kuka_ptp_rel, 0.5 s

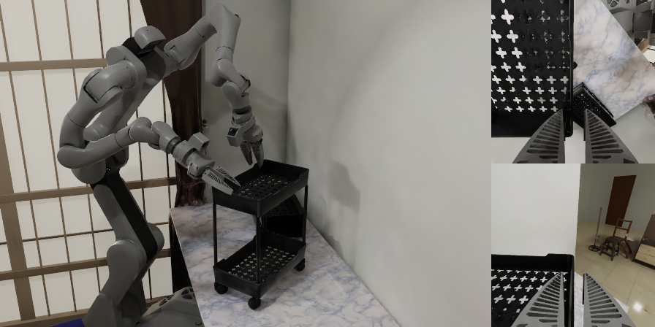R joints -93 -5 -19 -161 2 -48 -34, 431 -227 434, 90 -23 -38, -24 -97 2, 34. L joints -80 -8 128 -101 -76 61 -44, 410 64 421, 9 38 -92, -97 24 0, 35. Camera 972 -1612 1061, -32 88 -34, 94 34 0

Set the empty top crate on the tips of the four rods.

R: PTP_REL {A1 1.78, A2 1.63, A3 3.83, A4 -7.99, A5 1.44, A6 -10.22, A7 2.67}
R: GRIP(36.1)
L: PTP_REL {A1 -5.62, A2 3.62, A3 -4.05, A4 -7.66, A5 -4.89, A6 2.89, A7 1.92}
L: GRIP(36.5)
